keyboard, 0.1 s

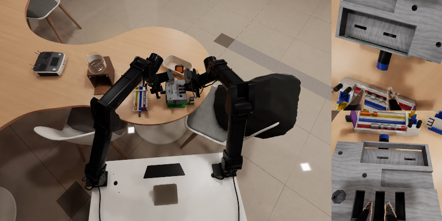R 89 822 570, -80 60 -3, -4 0 100, 14. L -52 796 554, 20 95 23, 25 18 -95, 24. Camera 927, -1 88 47, 100 1 0

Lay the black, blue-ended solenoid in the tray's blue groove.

R> r1 L> d2 f3 w1 e1
